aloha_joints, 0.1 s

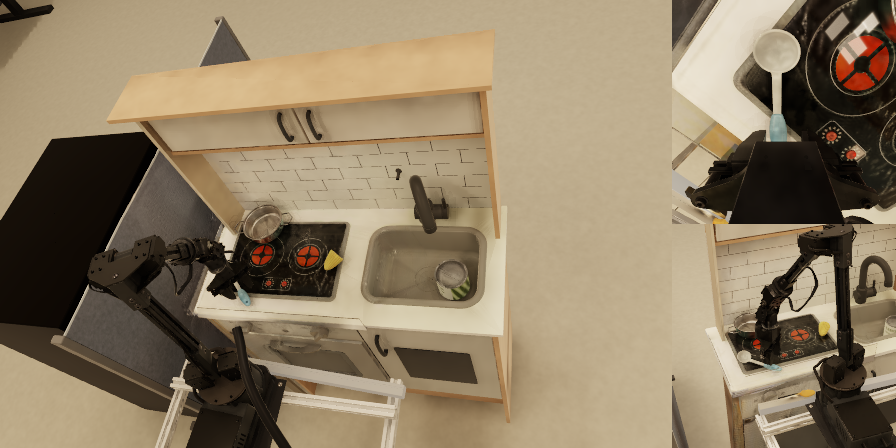R joints 25 9 45 2 35 -24, 205 99 41, 1 1 -100, 73 -68 0, 32. Camera -167 -511 916, 49 39 -78, 25 -92 -30
[0.437, 0.150, 0.791, 0.031, 0.603, -0.425, 0.62]

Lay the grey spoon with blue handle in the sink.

[0.436, 0.177, 0.790, 0.040, 0.585, -0.432, 0.64]
